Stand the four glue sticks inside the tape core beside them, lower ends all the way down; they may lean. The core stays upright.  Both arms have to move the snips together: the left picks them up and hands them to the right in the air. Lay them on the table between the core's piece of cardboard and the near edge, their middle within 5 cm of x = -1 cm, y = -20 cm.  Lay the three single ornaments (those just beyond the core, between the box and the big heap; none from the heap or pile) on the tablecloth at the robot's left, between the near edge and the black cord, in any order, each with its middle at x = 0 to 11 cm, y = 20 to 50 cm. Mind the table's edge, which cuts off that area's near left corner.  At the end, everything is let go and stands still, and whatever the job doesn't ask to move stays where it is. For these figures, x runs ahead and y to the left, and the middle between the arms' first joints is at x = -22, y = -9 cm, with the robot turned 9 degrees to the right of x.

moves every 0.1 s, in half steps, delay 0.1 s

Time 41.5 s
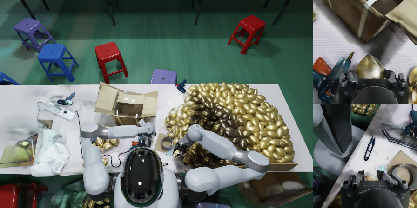C558 R530822339463591481455500589032e625732298 L478830387496593537579480558068e392744347

L414464415500538497490
L408466423501536498490
L402474428500534500490
L399478431498532499490
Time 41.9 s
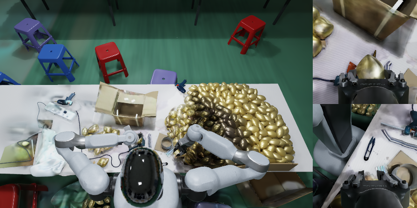C558 R530822339463591481455500589031e625732298 L455824370507593535592480533068e363733324

L391484442501530498490
L387490446501528498490
L383496451500526500490
L381498460500524500490
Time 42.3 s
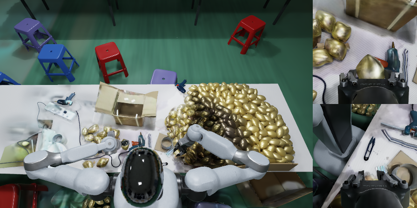C558 R530822339463591481455500589031e625732298 L431822359516593533597479512068e347719291

L379502463499522502490
L372504465499522502490
L370506464499522502490e514426404
L368508464499520502490e518420435
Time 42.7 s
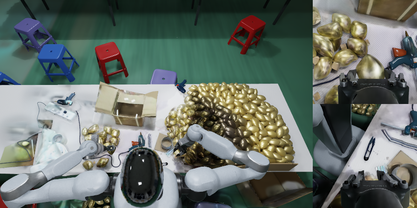C558 R530822339463591481455500589031e625732298 L410822352522593530598479495068e346708266

L366508463499522502490
L363508463499522502490
L363506463498522503490
L363506463500522503490e510446513
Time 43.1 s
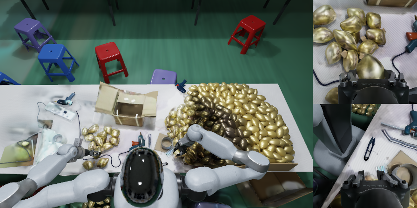C558 R530822339463591481455500589031e625732298 L382823342528593524594479475068e349695257

L364510466500520503490e506450531
L361518459498520503490
L376544463500514503490
L389570460500510503490
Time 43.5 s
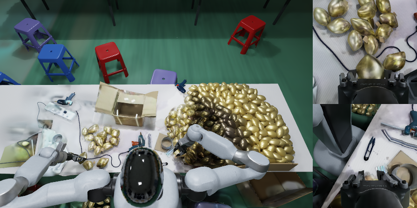C558 R530822339463591481455500589031e625732298 L356827335530593522590480460068e349691261

L421586461497506500490
L435588469
L462574477
L476558486e492528537
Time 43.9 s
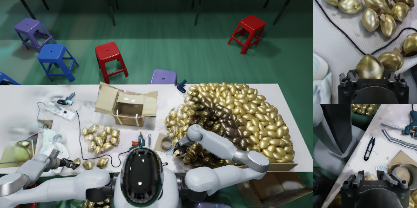C558 R530822339463591481455500589031e625732298 L345844328532593520588479458068e347698269

L487544497
L496538499
L498520503
L500508500
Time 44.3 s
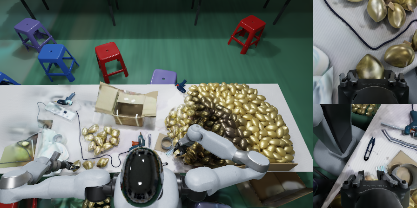C558 R530822339463591481455500589031e625732298 L343851328531593519588479458068e345703273

hold
hold
hold
R487526510507494488511 L502500501500500500522
R473552522513488477511 L502500501500500500522
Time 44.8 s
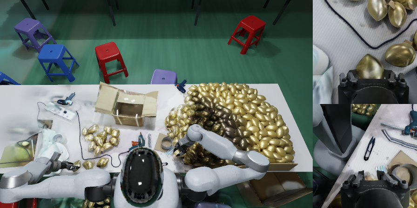C558 R531825341468593484455500589034e622735302 L343851328531593520589479458070e345703274

R454566522514482476508 L502498501500500500518
R455572528517482472500 L500498500500500500506
R462556519512486479500 L497470498
R473536509506490487500 L494442495
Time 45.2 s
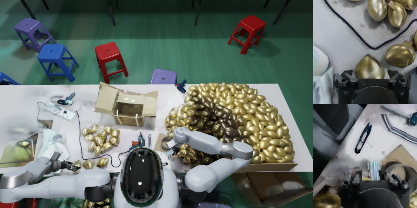C558 R523836346485598491446499584041e615743316 L343850328531593519588479458088e346702273

R492518507503496492500 L488422496
R497506500 L493418499
L496436502
L499456502
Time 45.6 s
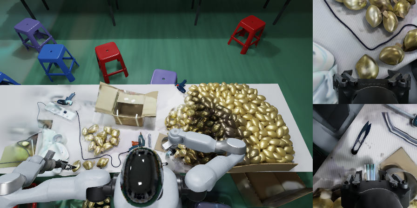C558 R521840347490599493443500582041e610745322 L340834326530593519589480459089e348693267

Re499488507 L504480501
Re499488507 L499492502e502490504
Le502494507
hold
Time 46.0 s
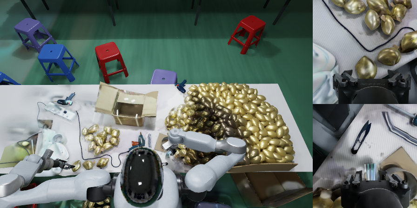C558 R521840347490599493443500582041e610744323 L341832326531593519589479458089e349690266

hold
hold
hold
R504524501503498502500
R509548502506496505500
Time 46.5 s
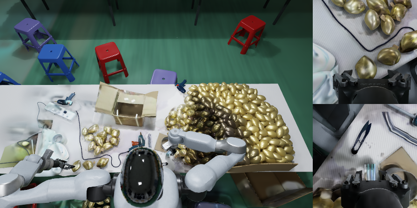C558 R520841348489599495442498582041e610745322 L341832326531593519589479458089e349690266

R512554494
R507548495500500500500
R500536500
R501530498
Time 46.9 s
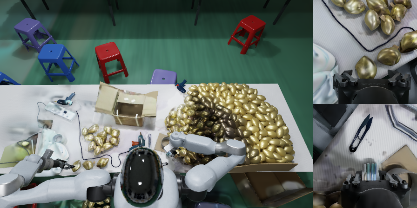C558 R522850347488599496442496581041e610747320 L341832327531593519589479458089e349690266

R501518498e499516492
R501508498e499512492
R500500500500500500477
R500500503500500500477
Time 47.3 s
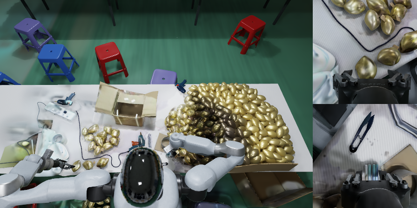C558 R522852347488599496442496581036e610749319 L341832327531593519589479458089e349690266

R499500502500500500483
R499500502500500500492
R500500500500500500492
R500500500500500500492
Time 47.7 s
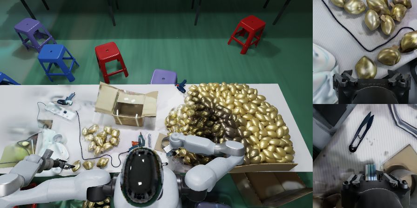C558 R522852347488599496442496581027e610749319 L341832327531593520589479458089e349690266

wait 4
R484492488495500506490
R467484474493498512490
R455474467486498517490
R449466462478500521490
R454428481472508532490
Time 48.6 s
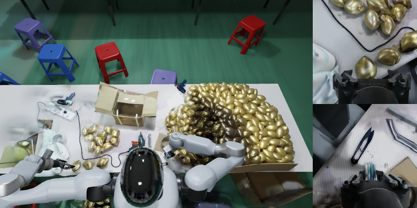C558 R513847340476596485441498581027e611749317 L341832327531593520589479458089e349690266

R461396495468514541490
R485374529473522545490
R499364543476528547490e541474438
R501394582480534545490e523492455
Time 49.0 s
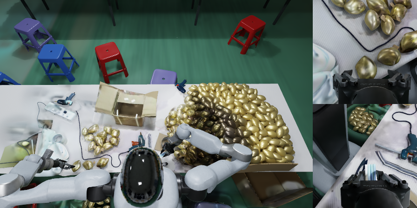C558 R506821341443576470453500588027e615746312 L341832327531593520589479458089e349690266

R491424608481536544490
R492474613484532536490
R496510609489528530490
R508550565493516515490
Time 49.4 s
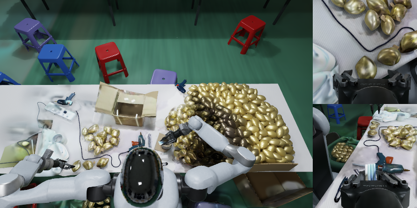C558 R504812362418553477473500596027e616749308 L341832327531593520589479458089e349690266

R521572529498506503490
R519570508
R516562502
R513548503
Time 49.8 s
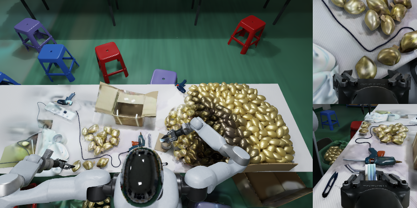C558 R508825366417551479476500597027e613754310 L341832327531593520589479458089e349690266

R512538501
R507520501
R504508498
Re499508494
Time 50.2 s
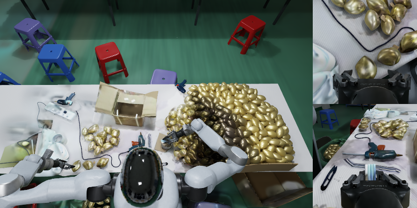C558 R509830367417551479476500597027e611756310 L341832327531593520589479458089e349690266

hold
hold
hold
hold
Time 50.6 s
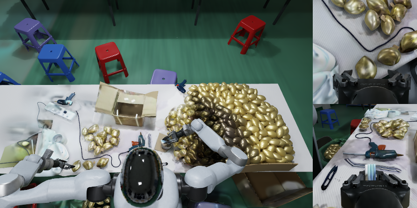C558 R509830366417552479476501597027e611756310 L341832327531593520589479458089e349690266

R499500502500502500515
R499500502500502500515
R501498498500500500511
hold
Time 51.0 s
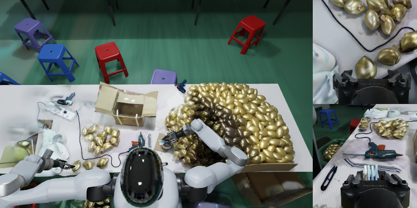C558 R509830366417552479476500597039e611756309 L341832327531593520589479458089e349690266

R512476501
R522454505
R538432497504500488500
R549422483507500478500
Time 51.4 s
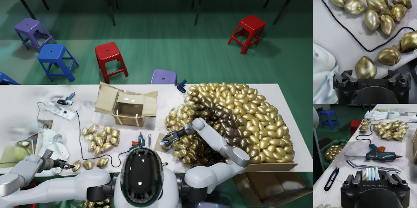C558 R514823366419555480477502597040e615751307 L341832327531593520589479458089e349690266

R545426472510498475500
R538442469510498475500
R524458473506498482500
R516470482504498488500
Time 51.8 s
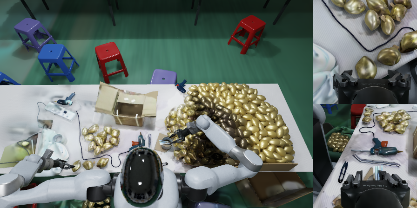C558 R522812361428567482477501597040e621741301 L341832327531593520589479458089e349690266

R508486493502498494500
R503494500
hold
hold
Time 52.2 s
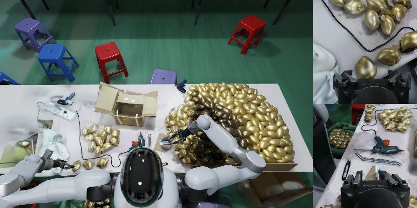C558 R523809360431570483476501597040e623739299 L341832327531593520589479458089e349690266

hold
hold
hold
hold
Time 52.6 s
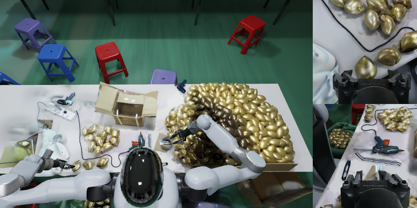C558 R523809360431570483476501597040e623739300 L341832327531593520589479458089e349690266

hold
hold
hold
hold
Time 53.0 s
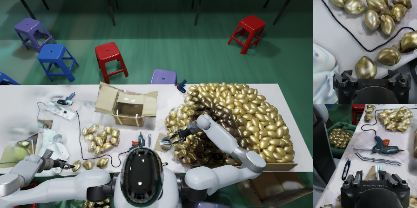C558 R523809360431570483476501597040e623739300 L341832327531593520589479458089e349690266

hold
hold
hold
hold
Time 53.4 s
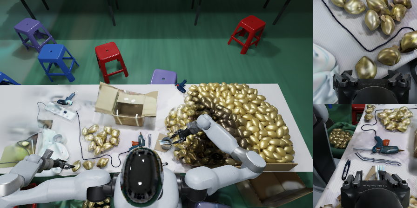C558 R523809360431570483476500597040e623739300 L341832327531593520589479458089e349690266

done
